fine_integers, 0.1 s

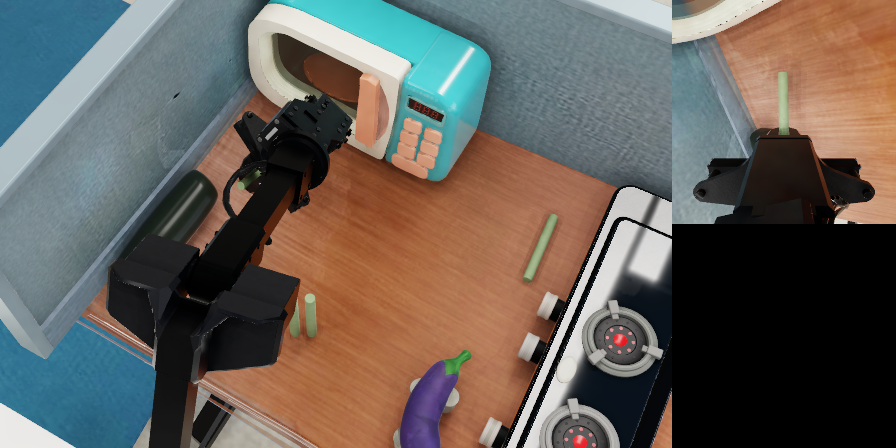R 374 161 64, -4 47 -88, -33 -84 -43, 9. Camera -11 -160 857, 42 25 -87, 51 -86 0
37417,16135,6358,-26273,4365,1585,856

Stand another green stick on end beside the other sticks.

37102,14446,7160,-25566,5594,3227,396
